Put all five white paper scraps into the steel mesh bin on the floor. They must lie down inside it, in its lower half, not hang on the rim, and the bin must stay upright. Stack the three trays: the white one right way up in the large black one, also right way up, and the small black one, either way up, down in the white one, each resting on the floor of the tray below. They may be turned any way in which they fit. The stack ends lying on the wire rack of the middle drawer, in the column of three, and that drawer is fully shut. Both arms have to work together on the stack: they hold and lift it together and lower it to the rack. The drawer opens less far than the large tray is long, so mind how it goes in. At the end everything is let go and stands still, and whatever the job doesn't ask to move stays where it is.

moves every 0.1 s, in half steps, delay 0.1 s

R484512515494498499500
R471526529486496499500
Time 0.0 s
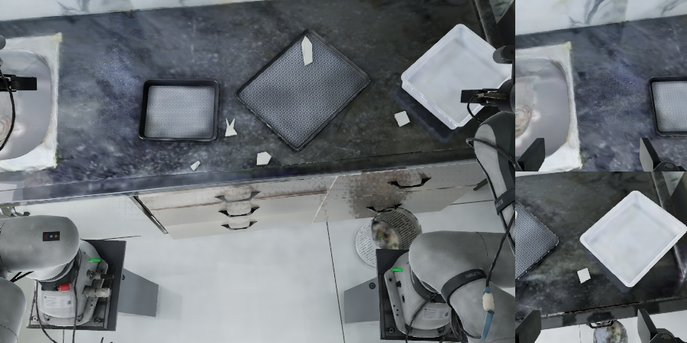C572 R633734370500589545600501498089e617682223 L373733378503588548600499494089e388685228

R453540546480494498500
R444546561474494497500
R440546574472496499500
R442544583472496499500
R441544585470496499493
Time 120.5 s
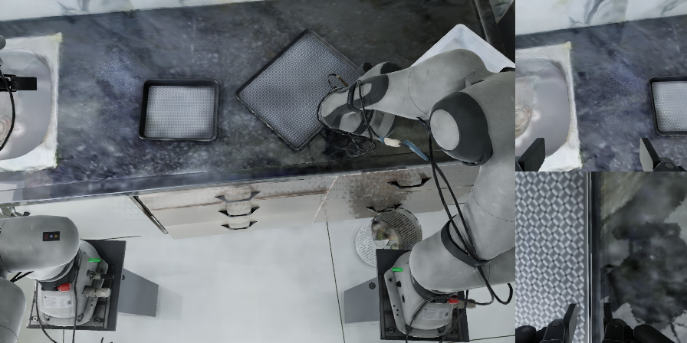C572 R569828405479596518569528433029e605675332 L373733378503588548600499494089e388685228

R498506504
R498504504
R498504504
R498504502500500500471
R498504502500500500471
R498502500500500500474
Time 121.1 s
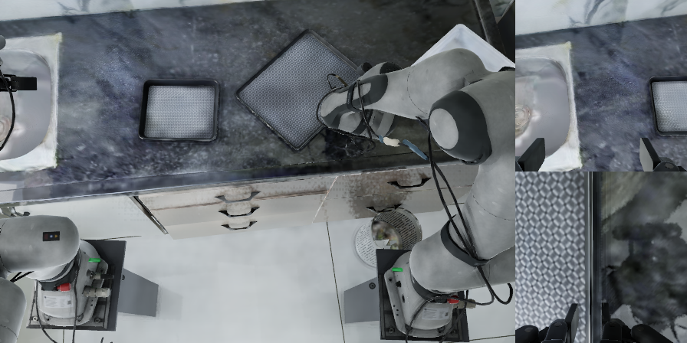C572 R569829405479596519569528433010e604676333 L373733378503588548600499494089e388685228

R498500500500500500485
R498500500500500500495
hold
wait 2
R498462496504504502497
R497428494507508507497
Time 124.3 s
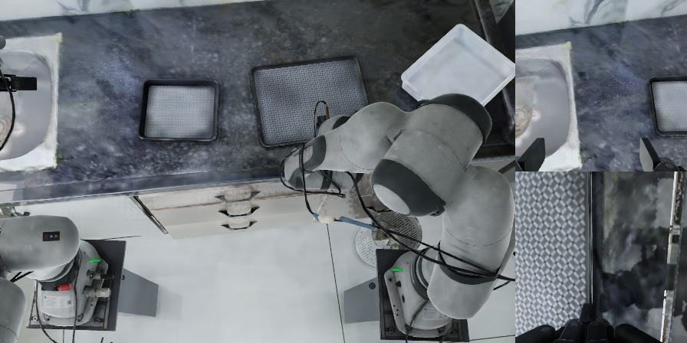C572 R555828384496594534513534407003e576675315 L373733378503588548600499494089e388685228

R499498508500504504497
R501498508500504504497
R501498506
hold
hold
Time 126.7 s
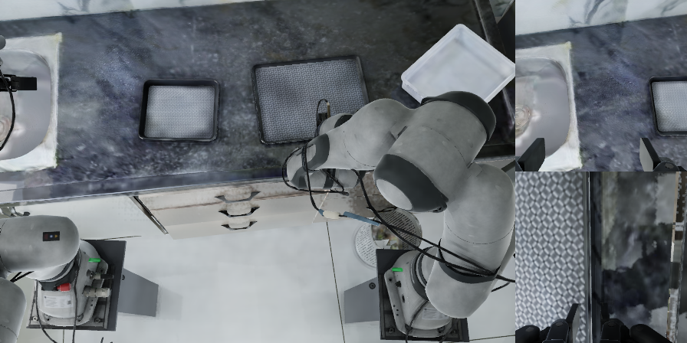C572 R555828385495594534510534407024e577674314 L373733378503588548600499494089e388685228

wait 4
R503476492
R504452484
R512424483498496500500
R514408481494492501500
R528418503492488503500
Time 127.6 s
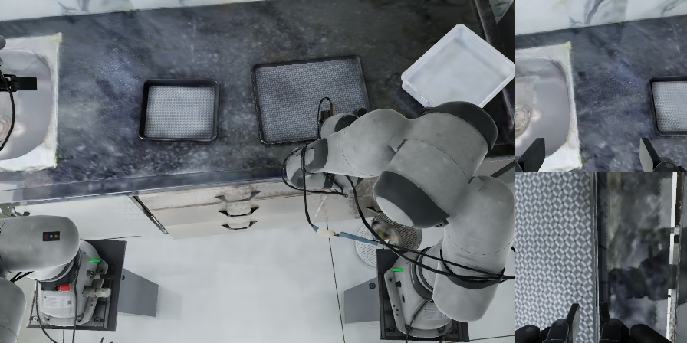C572 R557820385498593537509537408024e578671308 L373733378503588548600499494089e388685228

R542438522488486503500e562458464
R556460544486484503500
R564474563486484501500
R563480573488482501500
R556484580488482501500
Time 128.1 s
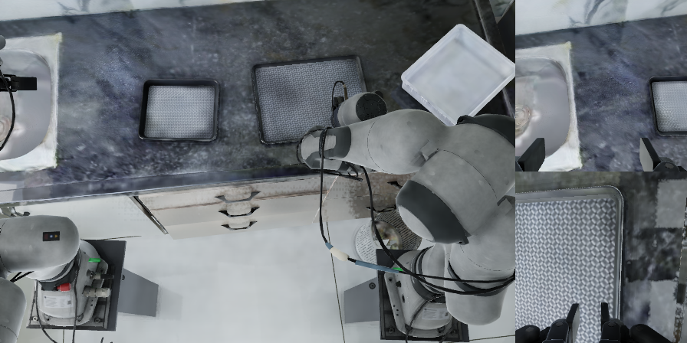C572 R567812391495595532513532406024e585666302 L373733378503588548600499494089e388685228

R552484586488482501500
R549486589488480499500
R549488589488480497504
R553492592488480497500
R559498592489480493505
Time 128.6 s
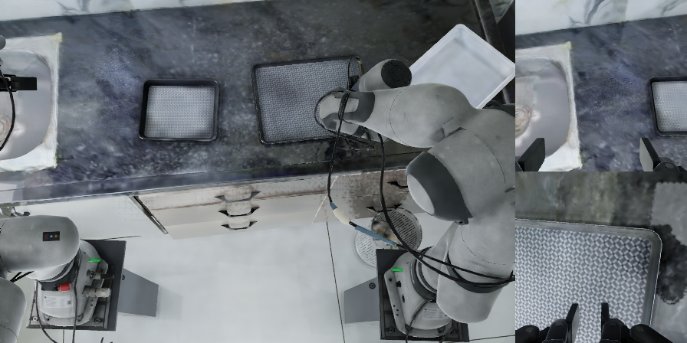C572 R578808406491596525521527406028e590666310 L373733378503588548600499494089e388685228

R565502595487480491500
R567504595485478488500
R567504595483478488500
R571502596483478486500
R573500596481478486500
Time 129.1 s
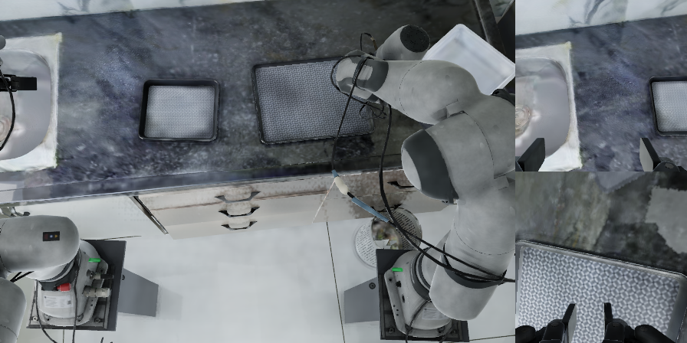C572 R587806419491598519529520407029e590669316 L373733378503588548600499494089e388685228

R575498594479476484500
R577496592478476482500
R579494590474474479505
R582492587472474477505
R584490585472474477506
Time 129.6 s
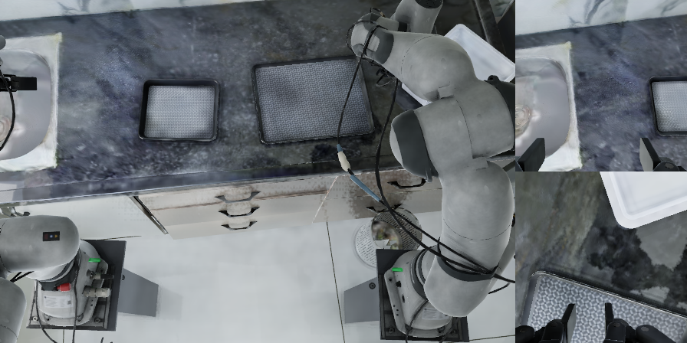C572 R600802434496600505542506409035e589677328 L373733378503588548600499494089e388685228

R588488581472474475500
R593486578472474475500
R595486574472474477500
R598486570472476479500
R600488568474476479500
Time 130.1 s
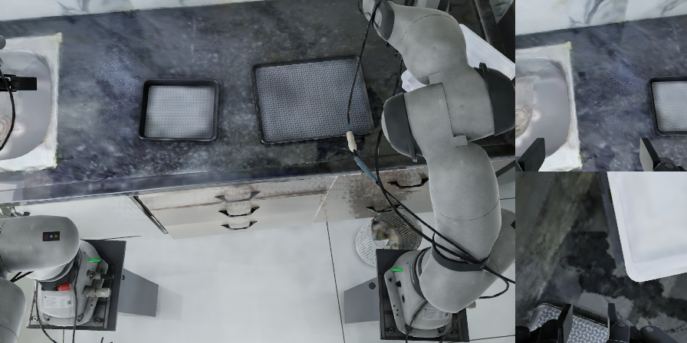C572 R613796445505600492553490415037e591687339 L373733378503588548600499494089e388685228

R600490566476478481500
R598492564478478484500e554590582
R598494562481478486500e563590577
R599494558483480488500
R576500544487484493500
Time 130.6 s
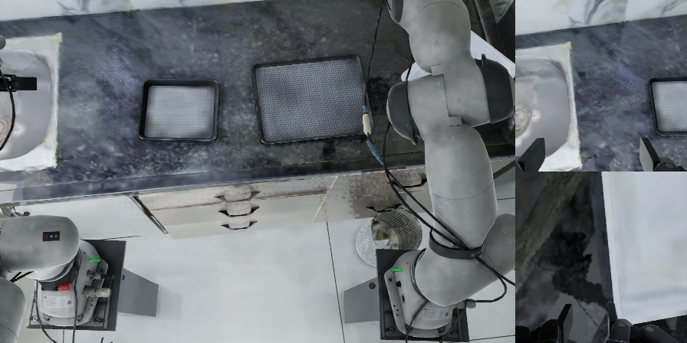C572 R629792455512598485560481422037e598697349 L373733378503588548600499494089e388685228

R571502537489486493500
R561504532489488493500
R559504530491488493500
R552506525491490493500
R548508521490490495500
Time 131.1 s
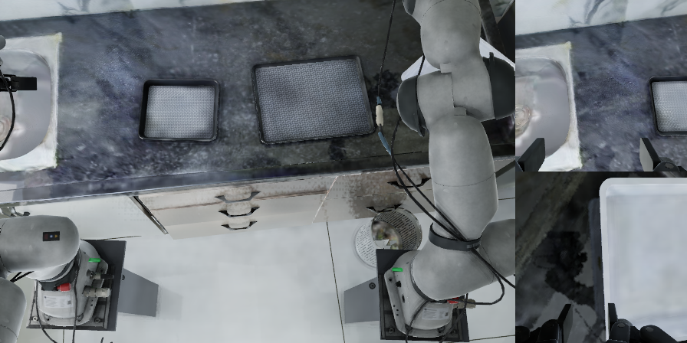C572 R637790461513598485562480425037e604704355 L373733378503588548600499494089e388685228

R543510516490490495500
R539510514492490495500
R537510512492492495500
R535510508492492495500
R533510507492492497500
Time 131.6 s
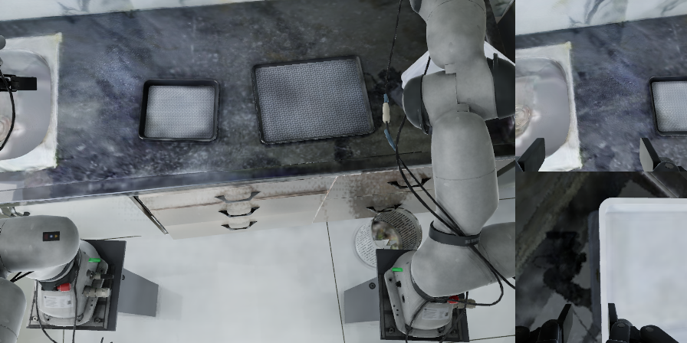C572 R642790463514598485564479426037e608708357 L373733378503588548600499494089e388685228

R533510507492492497500
R530512505492494497500
R524514502492494497500
R518514498492494497500
R515514495492494497500
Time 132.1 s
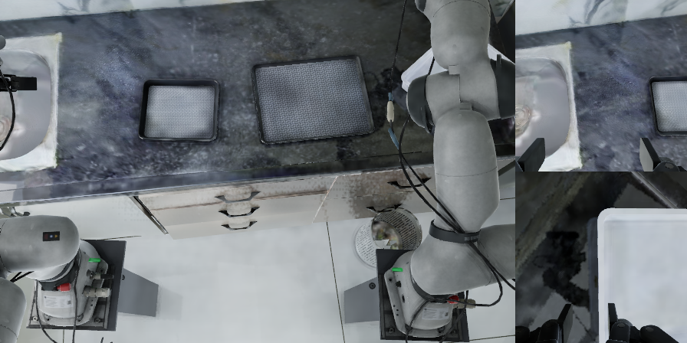C572 R644789465514598485565479427037e611711358 L373733378503588548600499494089e388685228

R513514495492494497500
R515514493492496497500
R514512497494496495500
R512506503496496496500
R504498504
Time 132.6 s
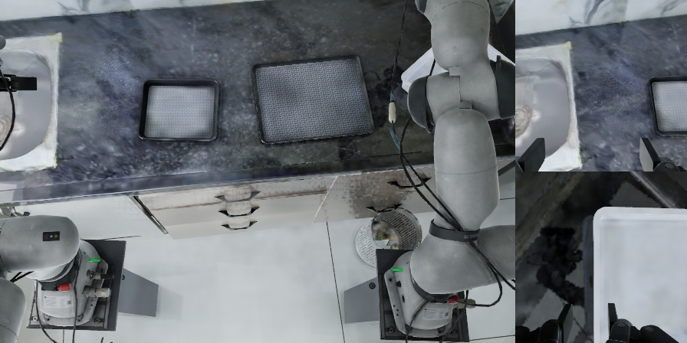C572 R646792463515597481566476428037e612713359 L373733378503588548600499494089e388685228

R499492506
R498492504
R498494502
hold
hold
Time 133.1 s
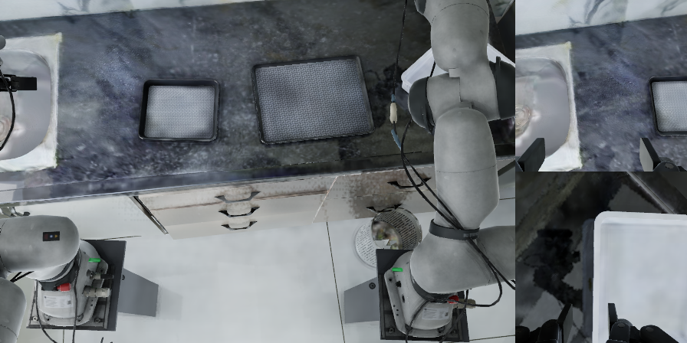C572 R646791464516597482566476429037e612715360 L373733378503588548600499494089e388685228

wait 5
R493522487
R490542477
R485564466
R480574462
R478572456
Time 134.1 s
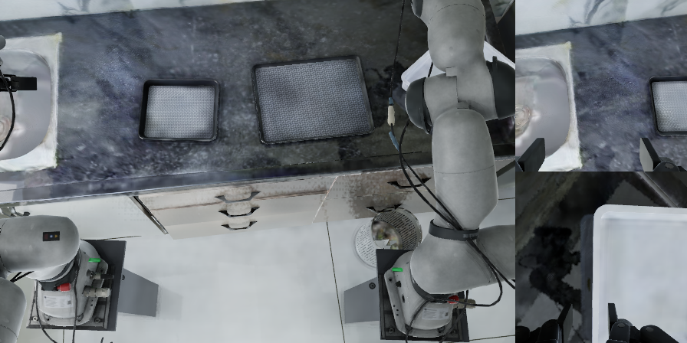C572 R645800462516597480566474429037e610714359 L373733378503588548600499494089e388685228

R480566454
R488554459
R495544465506502503500
R501536472506502503500
R502530480506502505500
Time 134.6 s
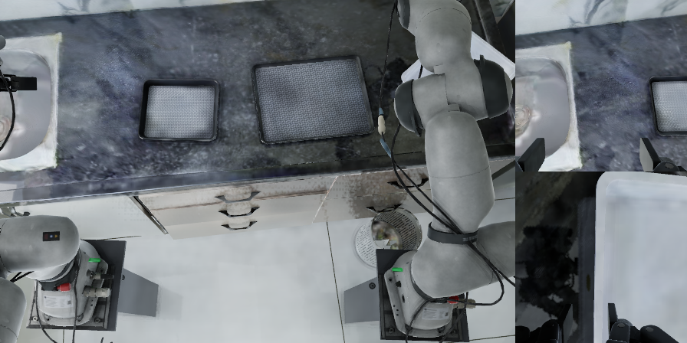C572 R643814456518596479565473430037e605713358 L373733378503588548600499494089e388685228

R502524484506502505500
R499518490508502505500
R497516494508500505500
R496514496508500505500
R494514495506500505500
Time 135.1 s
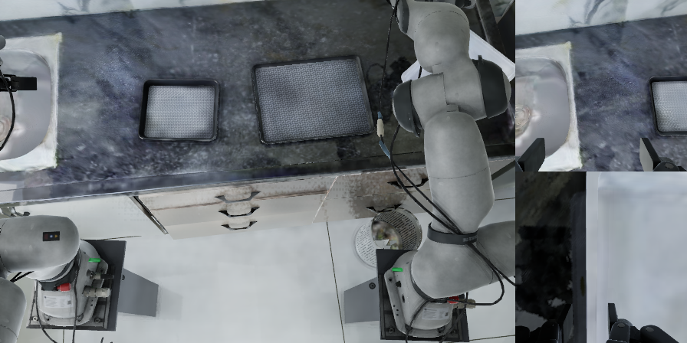C572 R644818454518596479565473429037e604713358 L373733378503588548600499494089e388685228

R496512498506500505500
R496512500508500505500
R498510502508500505500
R498506502508500505500
R498502504506500505500
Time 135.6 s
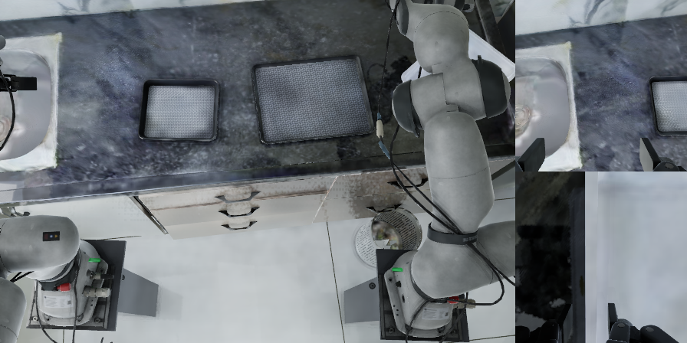C572 R644820453517596479565473429037e604713358 L373733378503588548600499494089e388685228

R496500504508500503500
R495500506508500503500
R496500504506500503500
R498498500504500502463
R498494498504500502463
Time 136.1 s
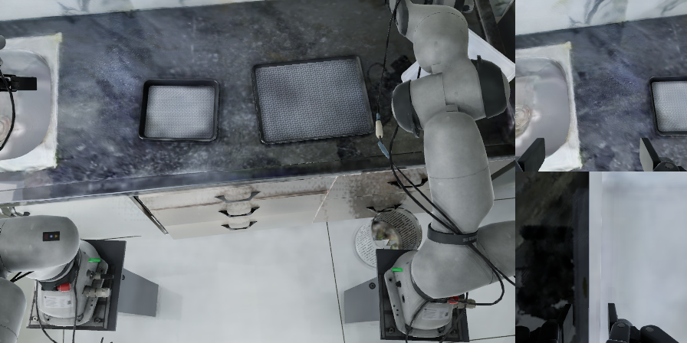C572 R644821454516597481566475429034e603712358 L373733378503588548600499494089e388685228

R500492498502500502466
R500490496500500500476
R500492496500500500487
R500496498500500500495
R502498500500500498495
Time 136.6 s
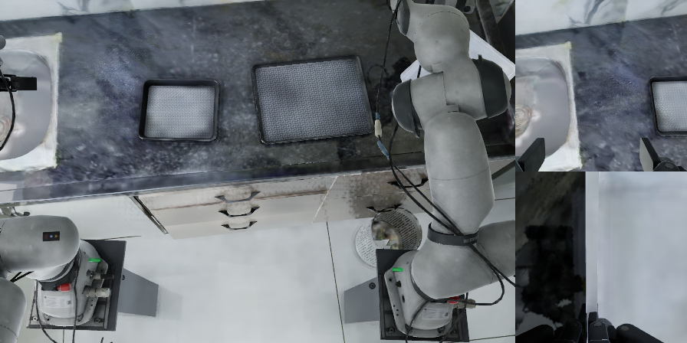C572 R643820453515597482566476428005e603711358 L373733378503588548600499494089e388685228

R504498500500500498495
R504498502
hold
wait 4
R486468503498504498495
R470436501496506498495
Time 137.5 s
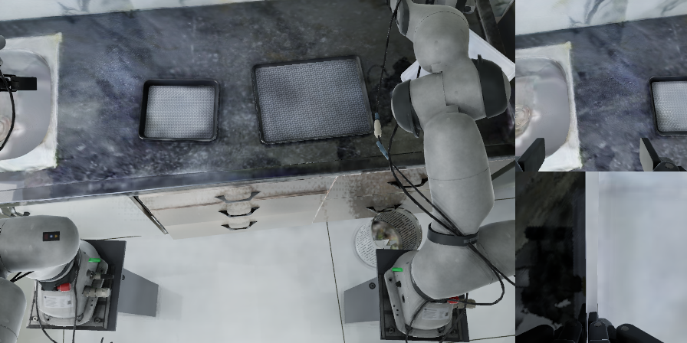C572 R643819454516597482566476428005e602710357 L373733378503588548600499494089e388685228

R442424500496514498495
R420420494494520497495
R408434491492524497495
R407452489492526497495
R411468487492526495495
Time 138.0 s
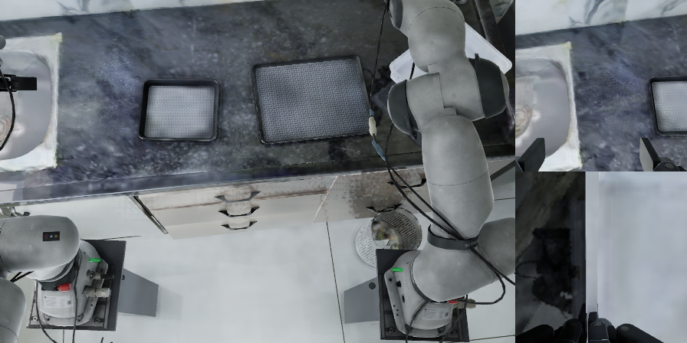C572 R630807454514597481560476423005e598706355 L373733378503588548600499494089e388685228

R415476487494528495495
R413482487494528497495
R411482487494530497495
R407484487494530499495
R405486488494530499495
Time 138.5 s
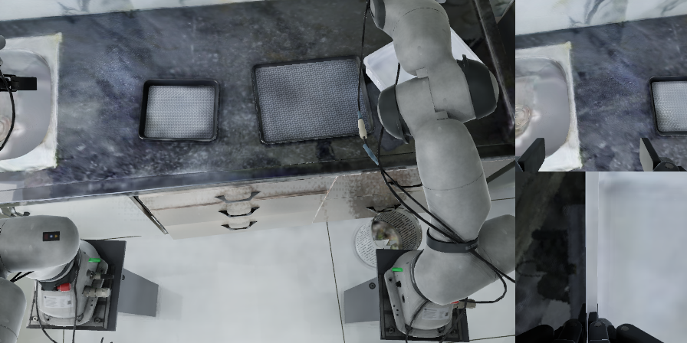C572 R613804453512597478547475416005e593706353 L373733378503588548600499494089e388685228

R403488488496532500495
R403492488496532500495e490510501
R403496486494534499495e492512503
R401498484494536501495
R405498483494532501495
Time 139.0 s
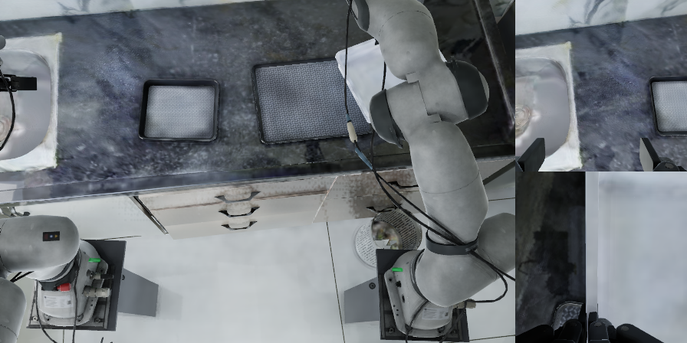C572 R593803451508597477530475408005e588706351 L373733378503588548600499494089e388685228

R403502482494530501495
R401506482494524501495
R399508482494522501495
R399512484494518499495
R401516484494516499495
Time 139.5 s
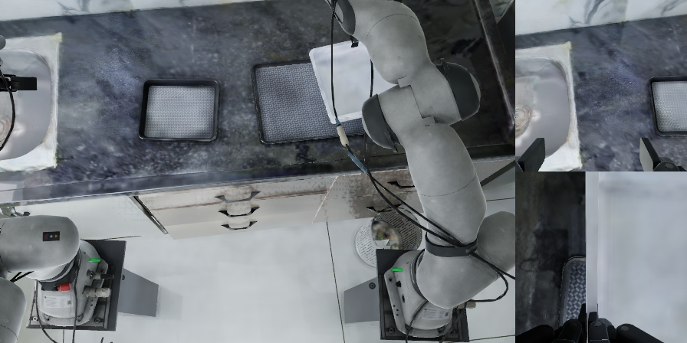C572 R577803449504597476520476405005e585707350 L373733378503588548600499494089e388685228

R403520484494514499495
R403522486494514499495
R405526486492514499495
R405528486492512499495
R415540487494512499495
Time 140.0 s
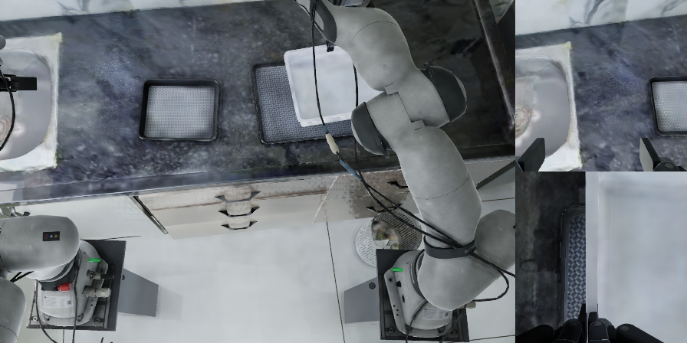C572 R558806446503597476515476404005e580711349 L373733378503588548600499494089e388685228

R427546491494510499495
R442544492494510499495
R462546496494508499495
R478544500494506499495
R488542501496506500495
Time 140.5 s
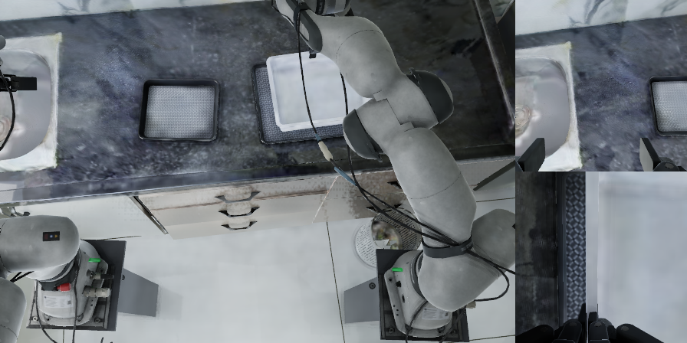C572 R550812445503597475513475404005e577716350 L373733378503588548600499494089e388685228

R490536501496506502495
R492530503496506502495
R491528505498506504495
R489528507498506504495
R489526507498506504495
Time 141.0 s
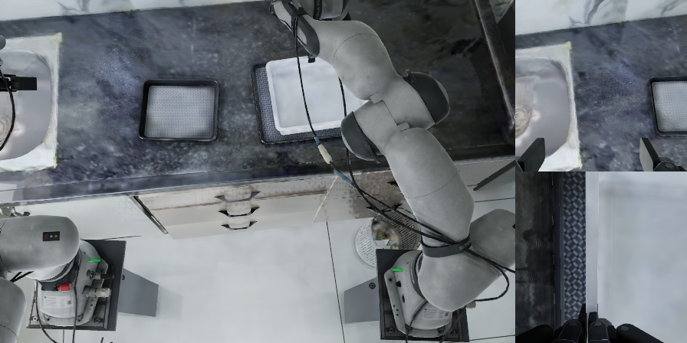C572 R550817444504596474512474404005e577719351 L373733378503588548600499494089e388685228

R489526507498506504495
R489528507498506504495
R489524507498506504495
R489520507500506504495
R487516507500506504495
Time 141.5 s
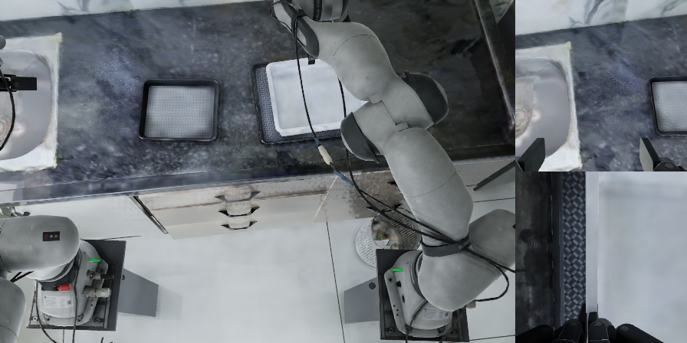C572 R550819444504596474512474404005e577720351 L373733378503588548600499494089e388685228

R487512505500506504495
R488512503498506504495
R488512503498506504495
R492512503
R496508504
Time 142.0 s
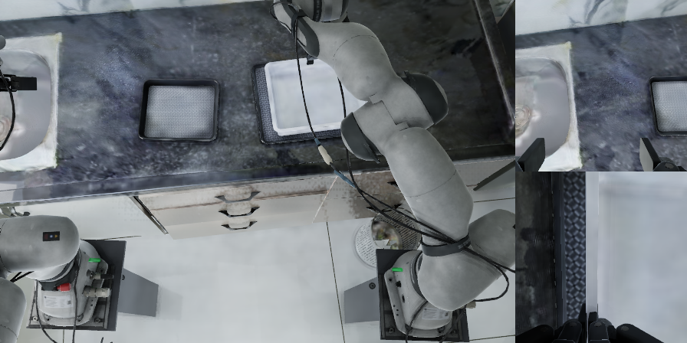C572 R549820445502597474511474404005e578721351 L373733378503588548600499494089e388685228

R500506502
hold
hold
R499498494
R501498494
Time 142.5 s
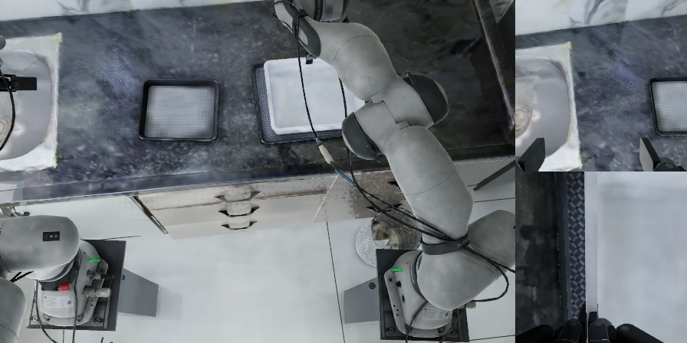C572 R549820446501597474510474404005e578723352 L373733378503588548600499494089e388685228

R501498494
R503498494
R502498496
hold
hold
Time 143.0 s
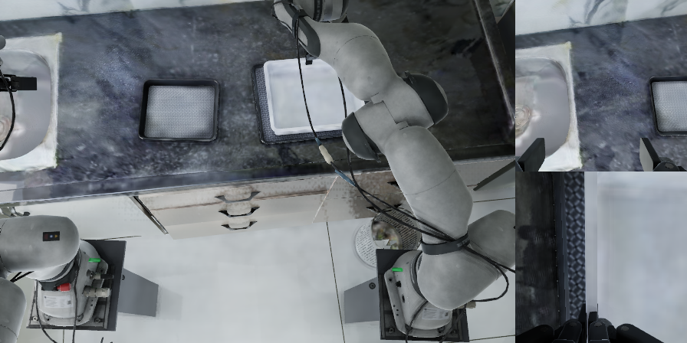C572 R549820445501596473510473404005e578723352 L373733378503588548600499494089e388685228

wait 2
R502498498500498498535
R502498498500498498535
R502498500500498498533
R502498502500500498523
R502498502502500498514
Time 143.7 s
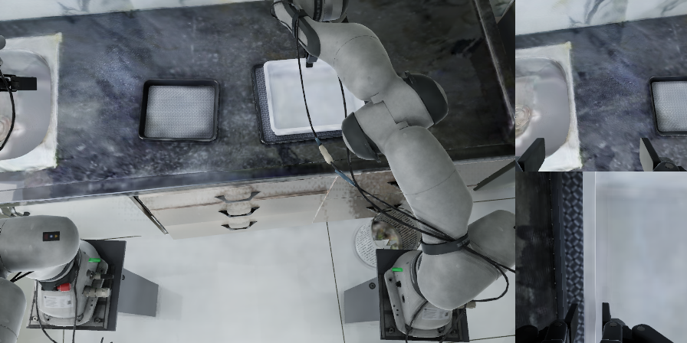C572 R549820445501596473510473404035e578723352 L373733378503588548600499494089e388685228

R504500502
R504502502
hold
hold
hold
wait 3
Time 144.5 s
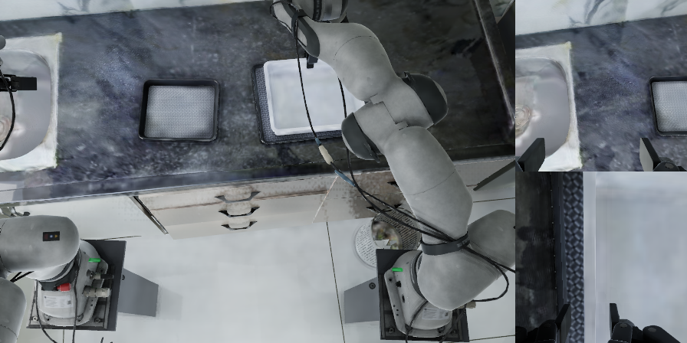C572 R549820445502596473510473404040e578723352 L373733378503588548600499494089e388685228

hold
hold
hold
R498496500
R498496500
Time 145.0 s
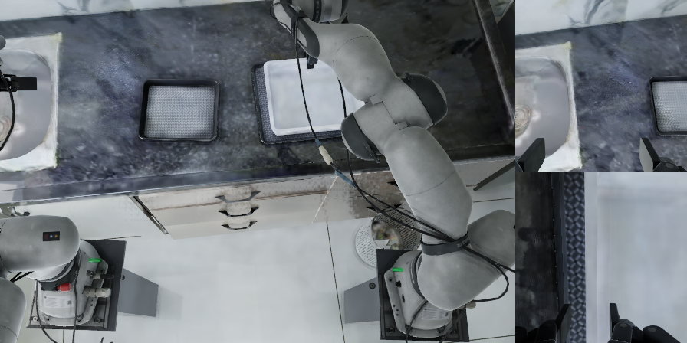C572 R549821445502596474510474404040e578723352 L373733378503588548600499494089e388685228

R498496500
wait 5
R500474504 L504506502498500500500
R499450512 L507514507496500498500
R497422514500492502500 L513522509492500497500
R497402512500486504500 L519530514490500495500
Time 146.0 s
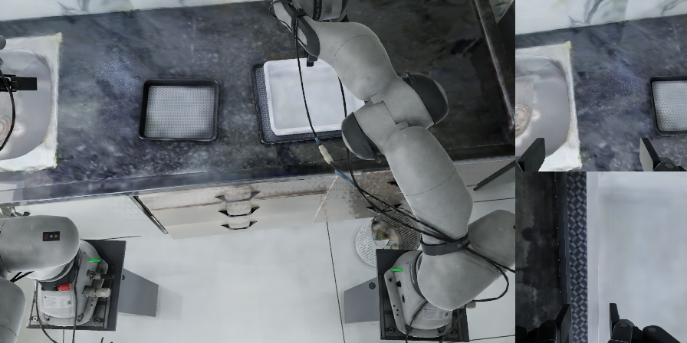C572 R548814447503597475511475404040e578720351 L373734378503588547600499494089e388684229

R499418506500486504500 L519526514492500495500
R499434490501472508500 L522526518491500493500
R501450474503458510500 L526526521491500493500
R501462454503448512500 L528526523491500493500
R497468445507444513500 L529526527491498493500
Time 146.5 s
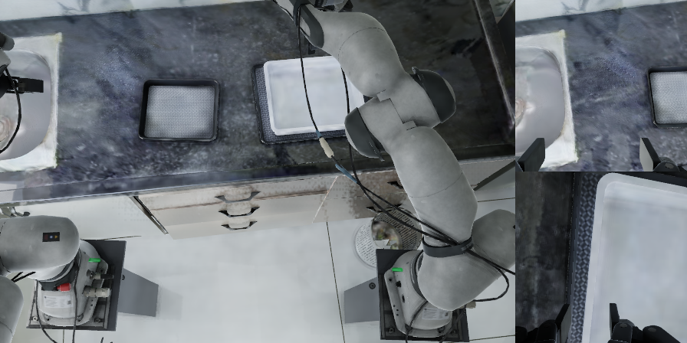C572 R547803446502598479530479407040e577710347 L376741379506591541600497493089e386679233

R496472437509442513500 L531526529489498491494
R501474432509442513500 L531526529489498491494
R503476428509442511500 L529526529489498491492
R505476428509442511500 L529526529489498493500
R507478428511440511500 L529526529489498493494
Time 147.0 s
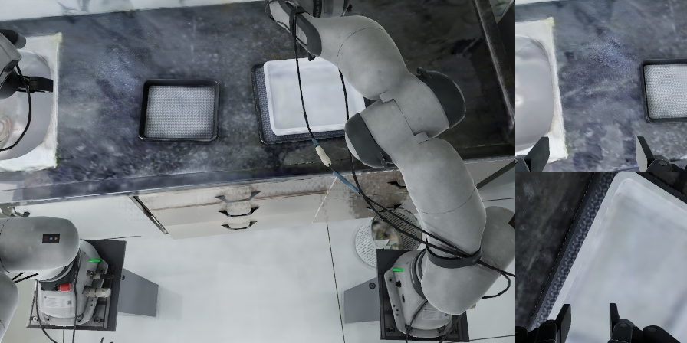C572 R545799437503599485558486420040e575696337 L379746382509593535600493493080e385674239

R507480428511440511500 L529526529489498493500
R505480426511442509500 L529526531491498493493
R503480426511442509500 L529526531491498493500
R501480426513442509500e549418435 L529526529491498493494
R502480424513440507500e555422437 L531526529489498493500
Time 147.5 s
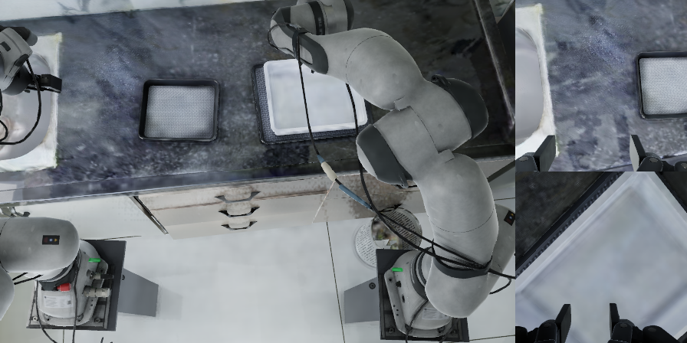C572 R545797425504600493583493445040e578681325 L382752384512595529599490493073e383668247

R502480422513440507500 L531526529489498493494
R502478418513442507500 L531528531491498493500
R501480414514442505500 L529528531491496493494
R501480410516444504500 L529530531491496493500
R501484408516446504500 L529528529491496493493
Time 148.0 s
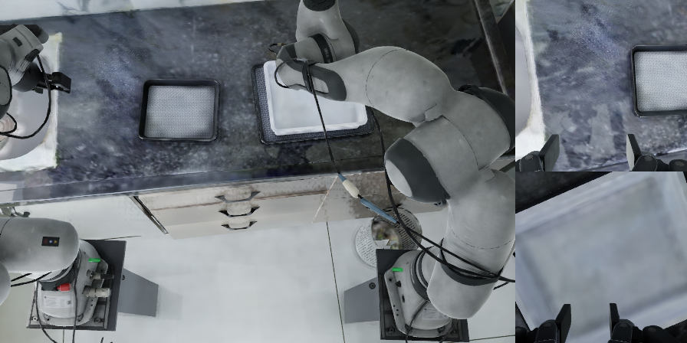C572 R544795407504600503598497480040e587669313 L386758387515596522599486494063e382663257

R501484408516448504500 L529528529491498493500
R501488408514452501500 L529528529493498493494
R501490412514456501500 L529528531493498493500
R499494413514458501500 L529530531493498493493
R496496417514462501500 L529530529493498493500
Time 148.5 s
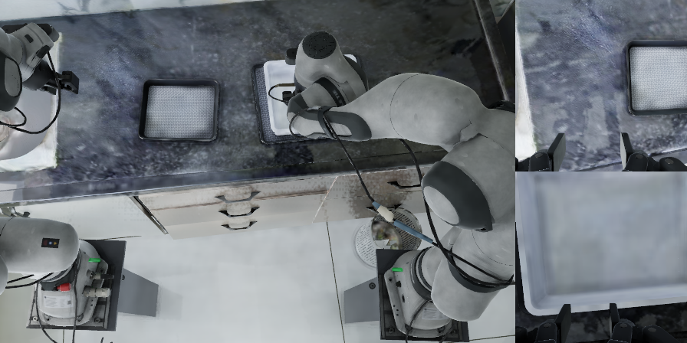C572 R543796390504599511600496507040e595663304 L390764389517597517599484494056e381660265

R494502419514464501495 L527530529493498493494
R490506421514468499495 L527530529492498495500
R487512424514470499500 L527530531494498495494
R483516428512472499500 L527530531494498495500
R478522434512474499500 L527532529495498493494
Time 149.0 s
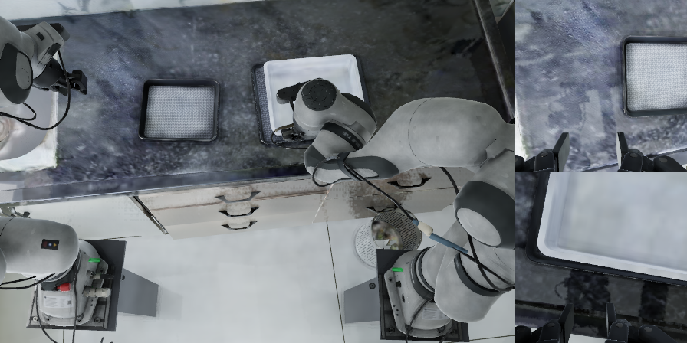C572 R541800371503598519595492531035e602659297 L393770392519597513598482495047e381658274

R476526439512474497500 L527532529495498493500
R471532445513474495500 L527532529494498495493
R469538449513474495500 L525532529494498495500
R464544454513472495500 L525532531496498496494
R462552460513472493500 L527532531496498496500
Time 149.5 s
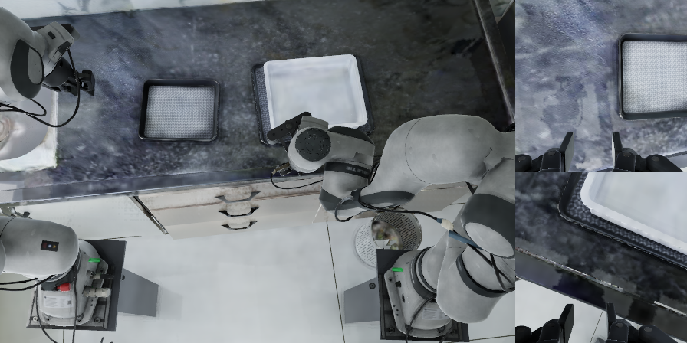C572 R536807354501596527585485551035e600659295 L397776395520598509598480497038e382657283

R457562466513472491500 L527532529496500496493
R453568471513472489500 L527532529496500496500
R446574477513472489500 L527532529496500496494
R441578484513472489500 L525534529
R435582491515472489500 L525534529496500496495
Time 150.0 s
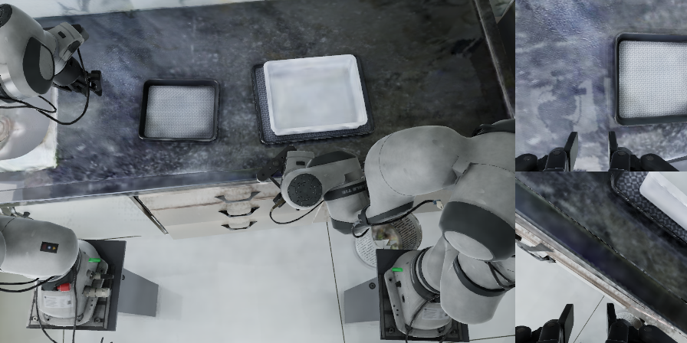C572 R531818341501594533570476567035e589663296 L401782398522597506598478498029e383657292

R432586495515470489500 L527534529
R428590499515470487496e374568514 L527534529
R427592503515470487500e376574512 L527534529498502496500
R425596507517472488495 L527536529
R429596511519472488500 L525536529498502496500
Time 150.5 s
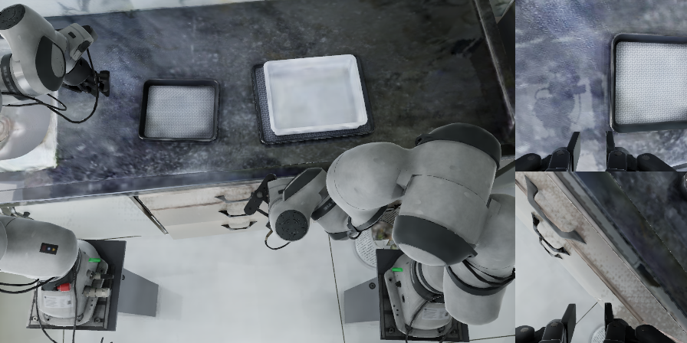C572 R524831334500592538554468578031e574670295 L404787400522597504597478499028e384657299

R426598513521472488500 L525536529
R426598515521472486500 L525536529498502496500
R424600517521472486500 L525536529
R424602519521472488500 L525536529498502496500
R424604519521472488500 L525536529
